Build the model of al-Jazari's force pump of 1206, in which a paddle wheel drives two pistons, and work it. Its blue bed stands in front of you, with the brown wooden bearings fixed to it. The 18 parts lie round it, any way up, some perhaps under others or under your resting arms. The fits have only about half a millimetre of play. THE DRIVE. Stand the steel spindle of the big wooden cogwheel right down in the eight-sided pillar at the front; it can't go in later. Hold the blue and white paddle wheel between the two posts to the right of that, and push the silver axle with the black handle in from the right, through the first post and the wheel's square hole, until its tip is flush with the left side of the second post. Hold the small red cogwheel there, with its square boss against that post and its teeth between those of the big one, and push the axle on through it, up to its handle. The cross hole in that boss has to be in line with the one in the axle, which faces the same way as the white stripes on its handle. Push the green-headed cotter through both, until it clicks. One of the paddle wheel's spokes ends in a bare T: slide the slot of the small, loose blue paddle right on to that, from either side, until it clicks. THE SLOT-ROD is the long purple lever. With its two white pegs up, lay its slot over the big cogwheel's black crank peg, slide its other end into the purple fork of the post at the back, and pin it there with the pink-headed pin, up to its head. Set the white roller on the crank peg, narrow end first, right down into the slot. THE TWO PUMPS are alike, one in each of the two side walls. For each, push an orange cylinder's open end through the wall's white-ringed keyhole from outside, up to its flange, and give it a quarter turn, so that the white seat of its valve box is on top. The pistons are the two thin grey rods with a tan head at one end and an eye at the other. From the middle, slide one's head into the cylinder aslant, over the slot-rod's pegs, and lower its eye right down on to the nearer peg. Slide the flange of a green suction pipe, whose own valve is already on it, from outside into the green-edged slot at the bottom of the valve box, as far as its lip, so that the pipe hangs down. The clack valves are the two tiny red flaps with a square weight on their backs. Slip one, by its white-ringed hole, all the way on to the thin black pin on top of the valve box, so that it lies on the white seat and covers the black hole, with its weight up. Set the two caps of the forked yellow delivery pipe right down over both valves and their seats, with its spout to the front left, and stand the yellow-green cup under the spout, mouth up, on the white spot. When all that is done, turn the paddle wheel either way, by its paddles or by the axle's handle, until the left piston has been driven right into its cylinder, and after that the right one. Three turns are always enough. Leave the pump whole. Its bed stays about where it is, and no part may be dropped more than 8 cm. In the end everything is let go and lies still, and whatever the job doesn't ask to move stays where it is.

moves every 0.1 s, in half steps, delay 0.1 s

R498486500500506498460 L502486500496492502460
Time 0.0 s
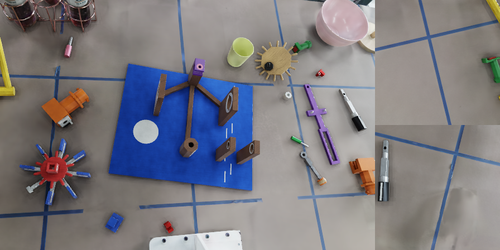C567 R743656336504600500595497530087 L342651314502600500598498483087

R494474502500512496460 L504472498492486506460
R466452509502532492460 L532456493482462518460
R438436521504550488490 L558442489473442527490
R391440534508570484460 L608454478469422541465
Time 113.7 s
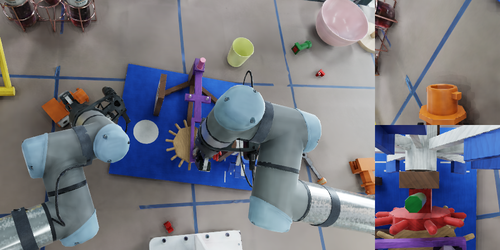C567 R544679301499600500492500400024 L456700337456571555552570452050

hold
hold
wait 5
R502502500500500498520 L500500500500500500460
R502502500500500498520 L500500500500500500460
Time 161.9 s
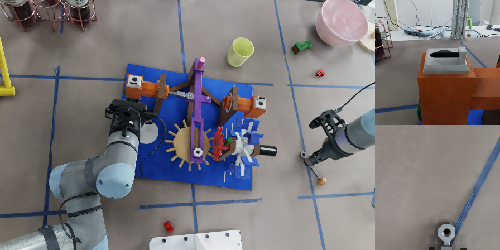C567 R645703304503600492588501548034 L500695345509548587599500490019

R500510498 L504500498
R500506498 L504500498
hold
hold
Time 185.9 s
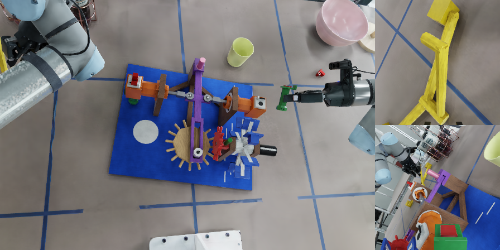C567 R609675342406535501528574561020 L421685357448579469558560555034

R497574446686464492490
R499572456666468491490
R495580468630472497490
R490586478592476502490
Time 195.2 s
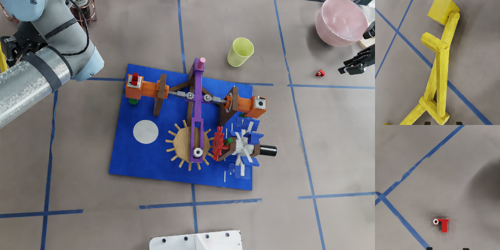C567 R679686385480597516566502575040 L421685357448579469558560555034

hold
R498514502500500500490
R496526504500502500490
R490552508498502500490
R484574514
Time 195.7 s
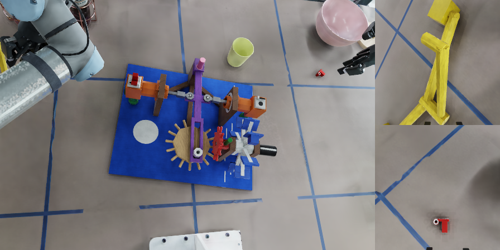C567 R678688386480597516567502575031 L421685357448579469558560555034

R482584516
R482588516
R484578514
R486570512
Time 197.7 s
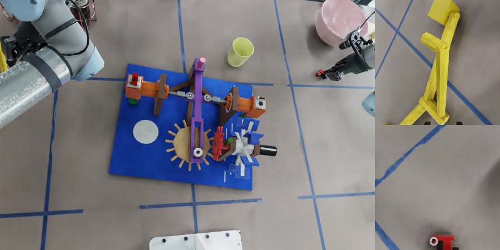C567 R675706389480597515567503574013 L421685357448579469558560555034

R502498500500500500490
R502488498500500500490
R502476498500500500490
R502456500502492500490
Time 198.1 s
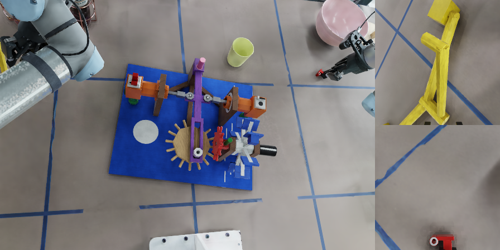C567 R674705388480597515567503574010 L421685357448579469558560555034

R500438500506484500490
R486416490520450500490
R472398481532420501490
R449392461548384501490
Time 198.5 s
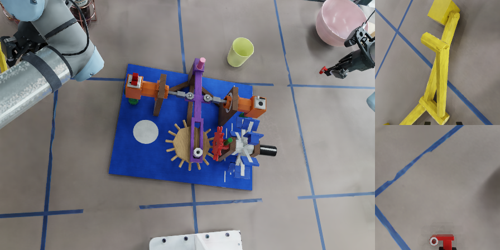C567 R674698388478596516560500580010 L421685357448579469558560555034

R431392447562360499490
R411404428574344499490
R400414416582338500490
R388428404590336498490
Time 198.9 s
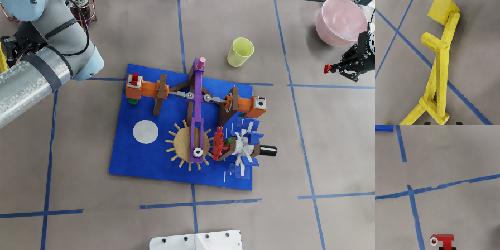C567 R667686383467591523511479597010 L421685357448579469558560555034

R382438396598338498490
R376446389606342500490
R372450385612344502490
R368454381620350504490
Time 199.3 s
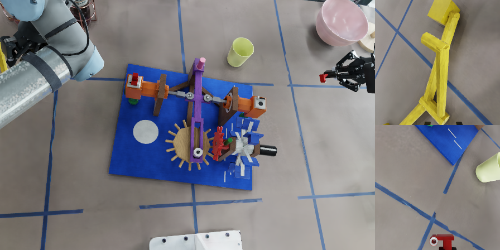C567 R651677369446579529446441560010 L421685357448579469558560555034

R366458379624356507490
R360460379632362509490
R358462379638370511490
R352464383646378515490
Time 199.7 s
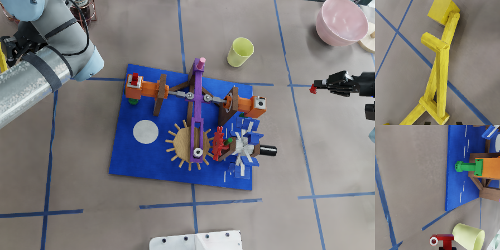C567 R636672357429564528432427494010 L421685357448579469558560555034

R346462387650384521490
R340462399650396525490
R338464409647406529490
R349470431629426529490
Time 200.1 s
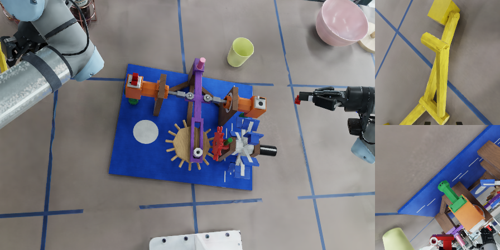C567 R618668344412543520458449425010 L421685357448579469558560555034

R361476449613442528490
R391484468584460524490
R414490480560472517490
R444494489536484513490
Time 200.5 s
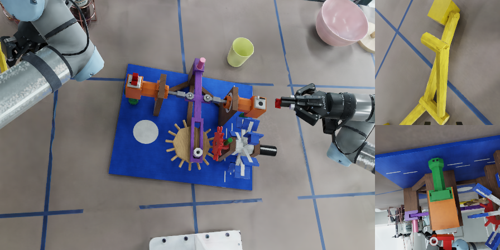C567 R601665337404524511486490402010 L421685357448579469558560555034

R466498495520490506490
R482500498510496504490
R492500498506498502490
R496502498
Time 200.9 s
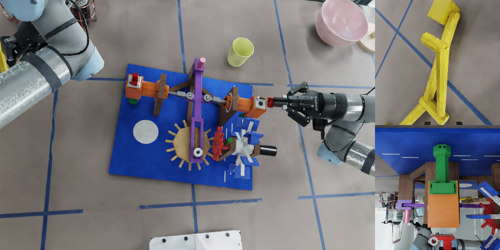C567 R596664336402520509491501400010 L421685357448579469558560555034

hold
hold
hold
hold
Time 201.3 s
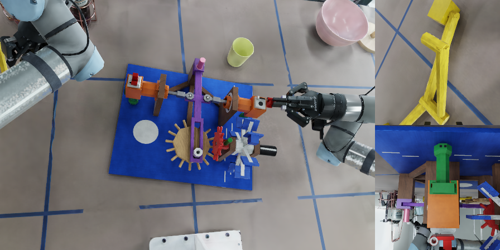C567 R595664336402519509492502400010 L421685357448579469558560555034

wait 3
R496498502
R492498502498502502490
R488498502
R486498502
R484500502
R484500502
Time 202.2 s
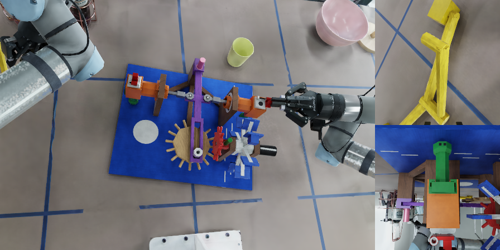C567 R594664336402518509491502400010 L421685357448579469558560555034

R488500502
R492500500
R496500500
hold
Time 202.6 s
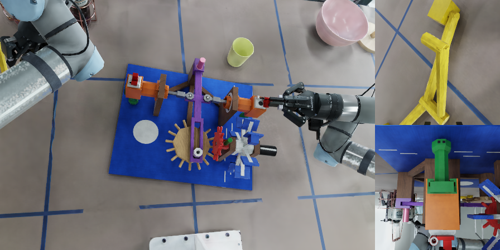C567 R593664336402518509491501400010 L421685357448579469558560555034

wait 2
R496498500
R492498502
R488498502
R484500502500498500490
R484500502
R482500502
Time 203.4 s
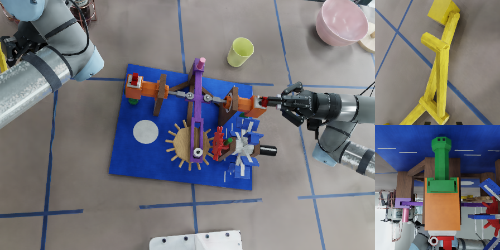C567 R591664336402518509491501400010 L421685357448579469558560555034

R484502502
R486502502
R490502500
R494502500
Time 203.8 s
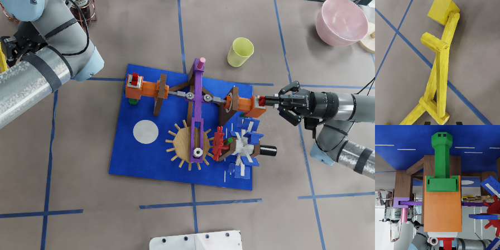C567 R589664336402518509492501400010 L421685357448579469558560555034

hold
hold
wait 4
R500502500500500500520
R500502500500500500520
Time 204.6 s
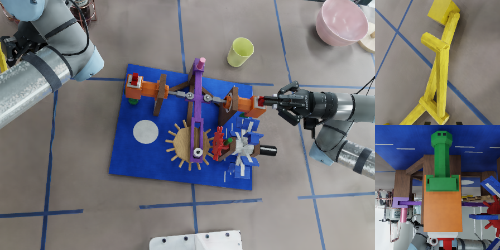C567 R589664336402518508492501400010 L421685357448579469558560555034

R500502500500500500520
R500502500500500500520
R514500500500500500510
R526498499
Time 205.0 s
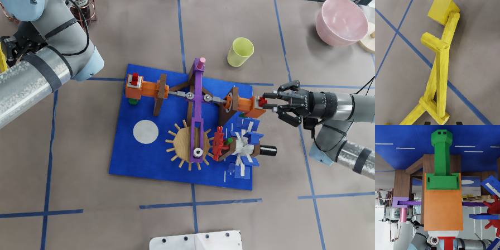C567 R589664336402518508492501400030 L421685357448579469558560555034

R554490495
R580486494
R598480506498506488500
R612480516494512478500
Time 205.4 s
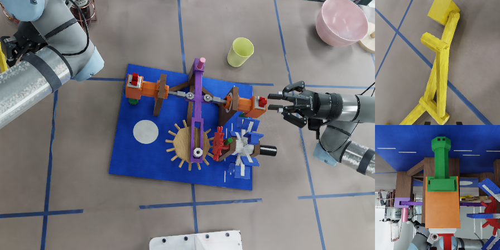C567 R594663336402518508492501400030 L421685357448579469558560555034

R595482560489524460500
R574486598485534446500
R537492645479544432500
R506496678476550423500
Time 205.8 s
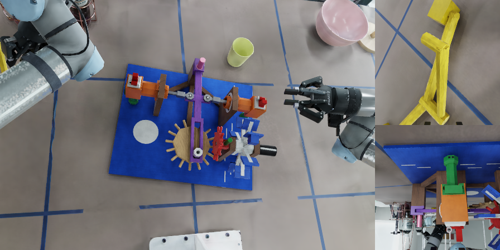C567 R605662342407533516483499401030 L421685357448579469558560555034

R480504700472554421500
R464510709468554421500
R452526701467554425500
R446542689467552429500
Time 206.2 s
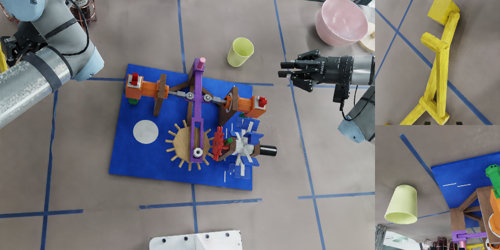C567 R602663365427563528462498408030 L421685357448579469558560555034

R449554651471542443500
R454564619477534454500
R466558581483524468500
R475550554488516480500
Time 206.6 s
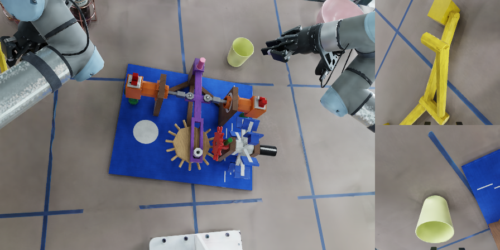C567 R595670386454583531444499417030 L421685357448579469558560555034

R485534530492510488500
R490522514496506494500
R496512506
R498506504
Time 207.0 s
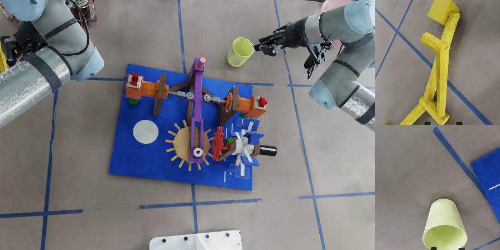C567 R594674389459586530441500420030 L421685357448579469558560555034

hold
hold
hold
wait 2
R500500498500500500540
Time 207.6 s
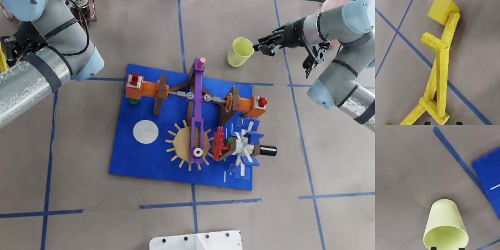C567 R593674390459586530440500420030 L421685357448579469558560555034

R500500498500500500540
R494510504500498500540
R490522508500498500540
R478546518500496500540
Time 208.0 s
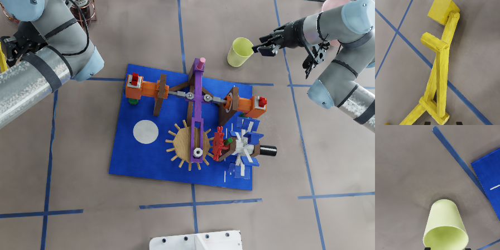C567 R593675390460586530440500420052 L421685357448579469558560555034

R468566523500494500529
R463574527500494500518
R461576527500494500518
R466568523
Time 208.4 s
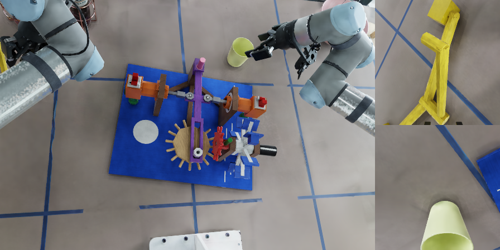C567 R590683393459586529442500419087 L421685357448579469558560555034

R470560521
R476548516
R480538512
R486524508
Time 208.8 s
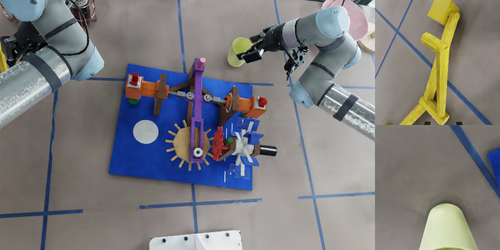C567 R586689395459587528443500418088 L421685357448579469558560555034

R492514506
R494506504
R498502502
hold
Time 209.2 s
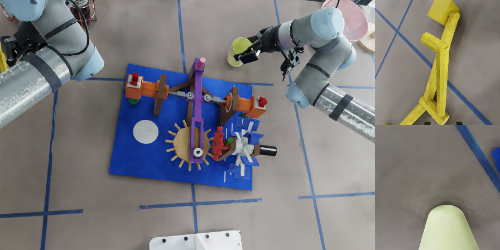C567 R585692396459587528443500418088 L421685357448579469558560555034

hold
hold
R498500500500500500460
R498500500500500500460
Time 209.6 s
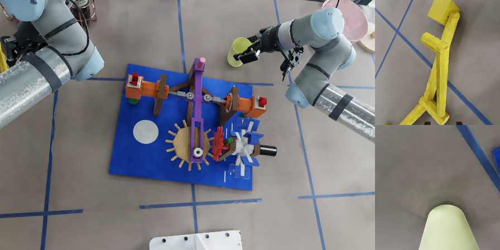C567 R585692396459586528443500418088 L421685357448579469558560555034

R500500500500500500460
hold
R500500500500500500460
R500500500500500500460
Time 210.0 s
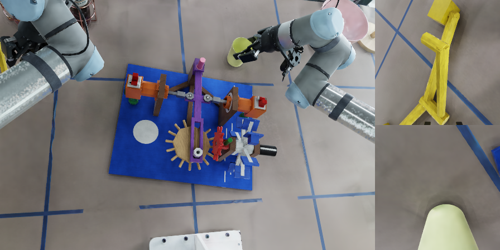C567 R585692396459586528443500418076 L421685357448579469558560555034

R500488500500500500460
R500478500
R500444496
R500412494
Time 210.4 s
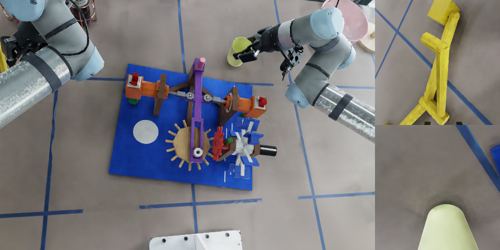C567 R585691395459586528443500418076 L421685357448579469558560555034

R490374476
R479348454
R460340419
R444342393
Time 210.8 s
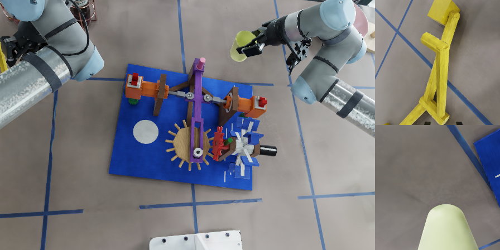C567 R582675392459586528443500418076 L421685357448579469558560555034

R429356369
R415374350
R409394344500504500490
R405410342498506500490
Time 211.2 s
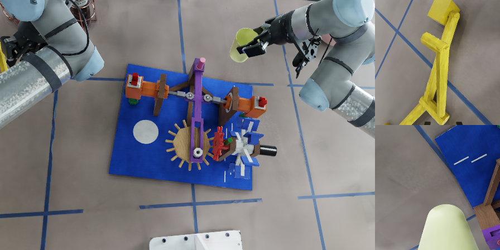C567 R574660379459586528443500418076 L421685357448579469558560555034

R397426340492520498490
R391436336486532496490
R381446334480550496490
R373452331478562494490
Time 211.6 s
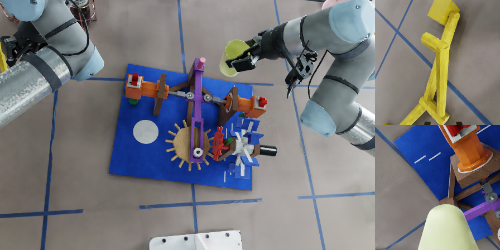C567 R562651359461588529437498422076 L421685357448579469558560555034

R367464333476576492490
R361472337476586490490
R353488345478602488490
R347500351482614484490
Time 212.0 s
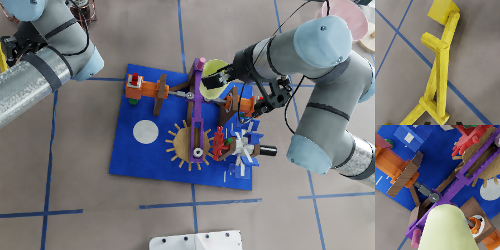C567 R546647340473592530417493445076 L421685357448579469558560555034

R345528373490628482490
R344552391498638480490
R359588429512636482490
R375618459522632482490
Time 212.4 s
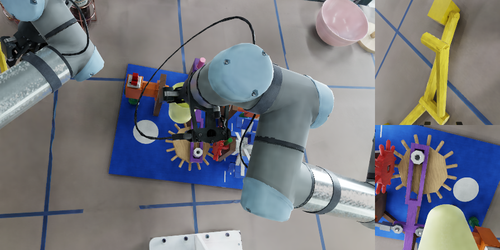C567 R525651323500595532400499501076 L421685357448579469558560555034

R404642488528612485490
R430658509532592489490
R456650515528566493490
R474638515524546494490
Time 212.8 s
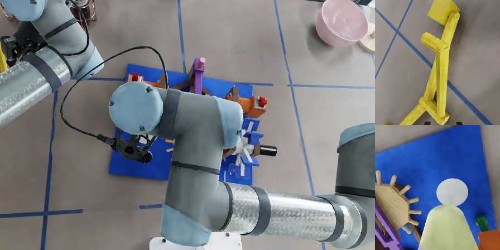C567 R514666321520591537409503542076 L421685357448579469558560555034

R488606512516530498490
R494578506510518498490
R498548504506510500490
R498528502504506500490
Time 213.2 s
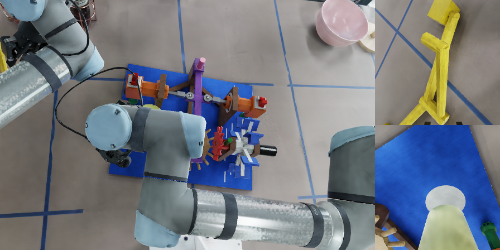C567 R512681323528587541417501556076 L421685357448579469558560555034

R498514502
R498506500
hold
hold
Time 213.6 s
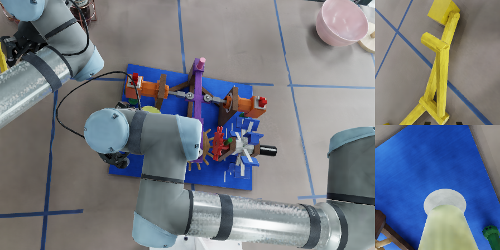C567 R512683323529587541418500557076 L421685357448579469558560555034

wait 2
R500510502 L494510496
R500520502 L486520492
R502530500 L472542483
R502538500 L459562473
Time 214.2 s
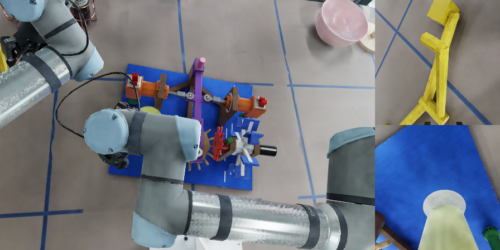C567 R512685323528587541418500557076 L420686357448580469558560555034

R502534500 L453572471
R502532500 L453574469
R504522500 L457566473
R504516500 L460558475
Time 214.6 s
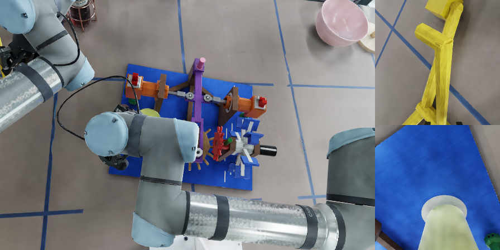C567 R511688323528587541418499557076 L415693354448579469558560555034

R504510500 L468546481
R504506500 L474538483
R504504500 L482526488
R504504500 L490516492
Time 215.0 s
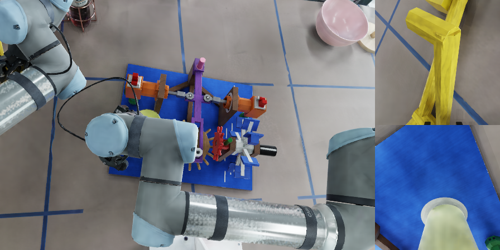C567 R511689323528587541418499557076 L411699352448579469558560555034

R504504500 L494510494
R502502500 L496506496
L498504498
L498504498
